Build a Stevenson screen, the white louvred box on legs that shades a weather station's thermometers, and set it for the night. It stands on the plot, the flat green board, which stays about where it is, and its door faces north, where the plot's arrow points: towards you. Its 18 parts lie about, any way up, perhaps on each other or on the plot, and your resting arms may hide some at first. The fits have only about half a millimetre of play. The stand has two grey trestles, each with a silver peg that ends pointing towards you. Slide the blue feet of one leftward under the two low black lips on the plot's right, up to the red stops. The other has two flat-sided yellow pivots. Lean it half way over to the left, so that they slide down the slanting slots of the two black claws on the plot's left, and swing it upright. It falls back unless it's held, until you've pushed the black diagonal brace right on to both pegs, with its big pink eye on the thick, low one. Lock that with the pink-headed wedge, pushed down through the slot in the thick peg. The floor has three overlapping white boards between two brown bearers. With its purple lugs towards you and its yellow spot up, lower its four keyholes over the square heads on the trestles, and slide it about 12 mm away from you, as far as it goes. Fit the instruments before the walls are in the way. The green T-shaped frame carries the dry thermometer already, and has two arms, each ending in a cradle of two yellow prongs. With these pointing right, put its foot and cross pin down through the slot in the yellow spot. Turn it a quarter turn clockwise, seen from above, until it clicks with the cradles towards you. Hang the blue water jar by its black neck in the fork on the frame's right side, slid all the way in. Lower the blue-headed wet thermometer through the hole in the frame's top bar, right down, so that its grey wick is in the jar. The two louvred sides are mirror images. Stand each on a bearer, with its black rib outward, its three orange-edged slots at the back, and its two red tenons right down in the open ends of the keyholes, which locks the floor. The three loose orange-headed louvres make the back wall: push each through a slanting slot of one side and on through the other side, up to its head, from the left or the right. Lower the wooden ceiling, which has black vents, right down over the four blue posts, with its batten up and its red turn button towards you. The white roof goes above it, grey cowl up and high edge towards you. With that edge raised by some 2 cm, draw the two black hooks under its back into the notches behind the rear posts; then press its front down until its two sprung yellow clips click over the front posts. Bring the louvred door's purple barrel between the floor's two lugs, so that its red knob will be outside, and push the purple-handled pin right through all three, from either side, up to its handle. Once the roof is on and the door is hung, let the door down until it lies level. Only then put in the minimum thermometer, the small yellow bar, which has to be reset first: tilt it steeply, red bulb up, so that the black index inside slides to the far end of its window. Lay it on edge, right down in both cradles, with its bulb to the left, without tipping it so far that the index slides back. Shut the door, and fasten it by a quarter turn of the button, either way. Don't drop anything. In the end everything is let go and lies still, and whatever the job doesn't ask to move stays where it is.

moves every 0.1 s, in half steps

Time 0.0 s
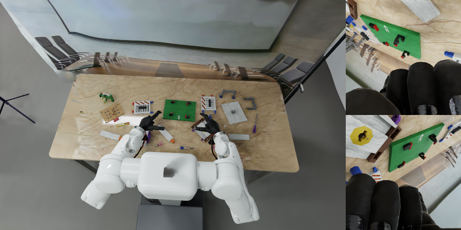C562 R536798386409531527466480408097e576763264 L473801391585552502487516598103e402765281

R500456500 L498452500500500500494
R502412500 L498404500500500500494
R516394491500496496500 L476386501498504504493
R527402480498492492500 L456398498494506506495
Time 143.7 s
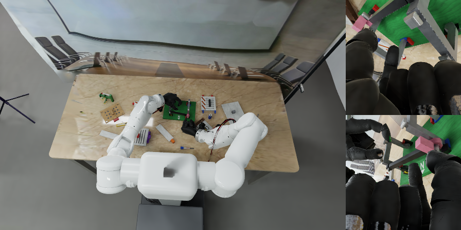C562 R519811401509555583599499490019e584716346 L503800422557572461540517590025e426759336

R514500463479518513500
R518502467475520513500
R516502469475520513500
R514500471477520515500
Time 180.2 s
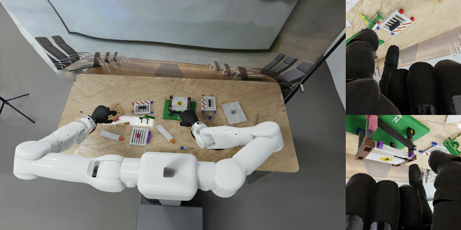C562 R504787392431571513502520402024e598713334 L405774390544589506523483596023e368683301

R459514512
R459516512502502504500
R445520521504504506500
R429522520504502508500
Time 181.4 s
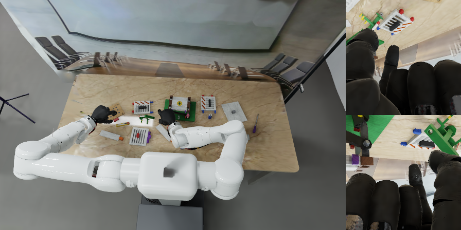C562 R471799403425562523494528404024e569736346 L405775390544589505523483596023e368683301

R461514512502502504500
R465512514
R466510510502502504500
R474508509
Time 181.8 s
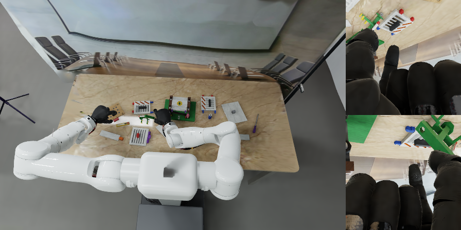C562 R465801405424560525492529405024e562740347 L405775390544589505523483596023e368683301

R480508507502502502500
R482504507
R484504503
R484502505502502502500
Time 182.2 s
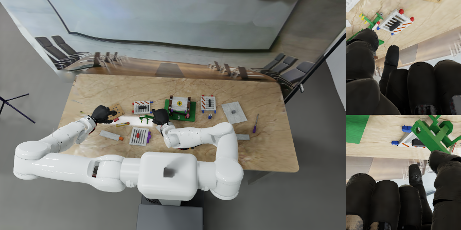C562 R462803406424559526491530405024e558742346 L405775390544589506523483596023e368683301

R484504505
R484504505
R490502503
R494500500
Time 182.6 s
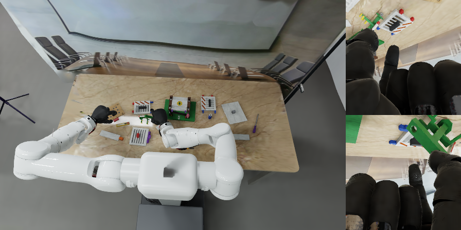C562 R460803407423558527491531405024e555743346 L405775390544589506523483596023e368683301

hold
hold
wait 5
R490524505
R479548511
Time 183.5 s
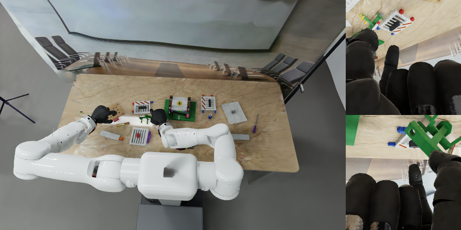C562 R458806408423558527490530405024e553744345 L405775390544589506523483596023e368683301

R480544509
R488530507502500500500
R492514504
R492506500
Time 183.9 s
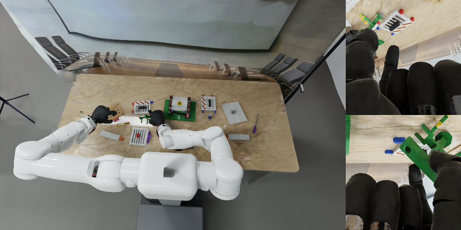C562 R455811409423558527490531405024e547747344 L405775390544589506523483596023e368683301

R490498501502500498492
R490496501502500500492
R494498498502498500481
R498498500500500500484
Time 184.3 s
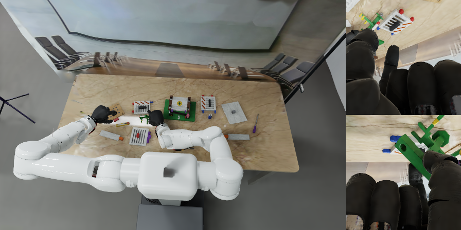C562 R454811409423558527490531406014e546747344 L405775390544589506523483596023e368683301

R500498500500500500491
R500498500500500500491
R500500500500500500491
R500482500
R500464500
R500450504
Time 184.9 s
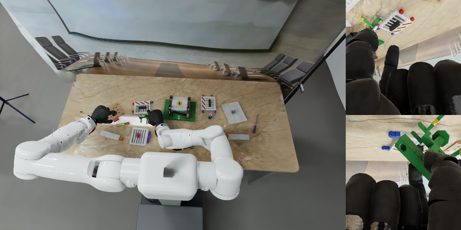C562 R453807408423558527490531405014e548746345 L405775390544589506523483596023e368683301

R500450506
R500470504
R500488504
R502498502
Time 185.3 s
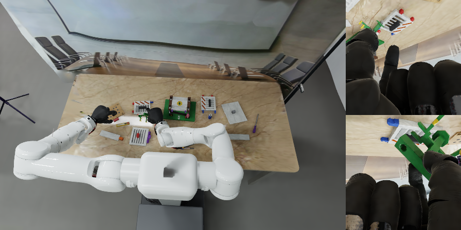C562 R453802409423558527490531405014e550742347 L405775390544589506523483596023e368683301

R502498502
R502498502
R502498502
R502498502
R502498502
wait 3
R516478507503486490491
R535456514507474482491
R539446522511476481491 L530504500502506506500
R531456514507480484491 L560508501503512510500
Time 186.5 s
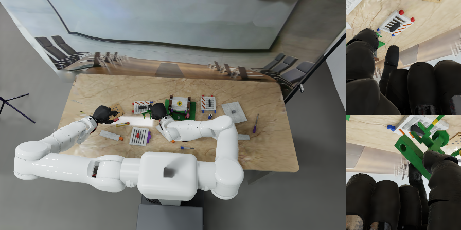C562 R459795411427565519507535407014e558731352 L408776390541591505526483595023e367684301

R525462509505480486491 L580506500503516510500
R517476509506488492491 L550504501502510506500
R517476509505488490491 L550504501502510506500
R520472505503482486491 L562510501503512512500
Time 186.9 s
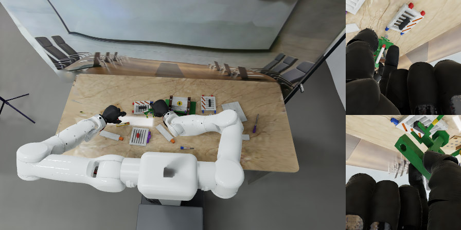C562 R462791412430570513519536409014e561723354 L417777390535593503534484593023e366688301

R529460514507482486491 L580506502505514510500
R519476509506488492491 L552502501504510504500
R516478507504488492491 L552500501504510504500
R522472507503482486491 L562508501503512510500
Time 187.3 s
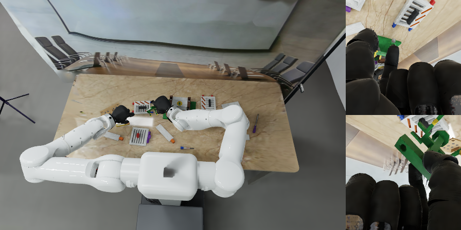C562 R467784414435576507533536413014e566712355 L430779390527596503544485589023e365699300

R529460516507482484491 L582506500502514508500
R519476511506490492491 L554498503504508504500
R516480507504488492491 L554494505504510504500
R522478505503482488491 L562504505505514510500
